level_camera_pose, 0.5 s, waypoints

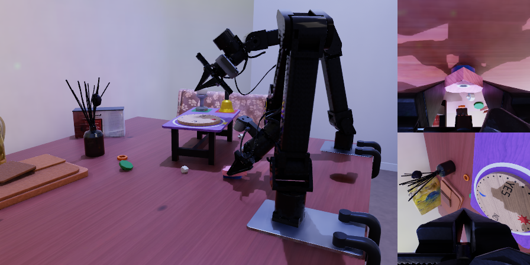R -5 142 1106, -76 63 -16, 65 73 -21, 0. L 98 340 878, -64 74 21, -39 -8 -92, 51. Camera 362, 0 25 97, 100 0 0
R499536527424563484565573479000 L525585469436574521461492408051

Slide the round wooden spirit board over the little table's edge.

R504550531434574489575564481000 L525587468438577518461491408011
